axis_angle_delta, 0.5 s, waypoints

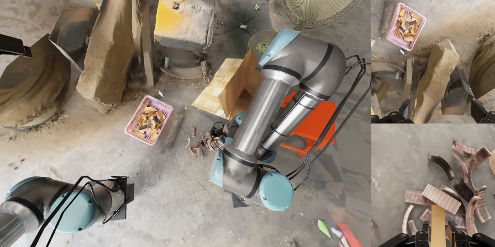R 262 -249 -436, -9 24 -97, 65 75 12, 31. L 375 366 239, 50 -2 -87, 0 100 -2, 88. Camera 80 -1 566, 29 -7 -96, -9 -100 4

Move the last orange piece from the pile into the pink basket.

right position: 0.1 0.1 -0.8; rotation: -0.46 0.29 0.84 0.1; gripper: 3.1
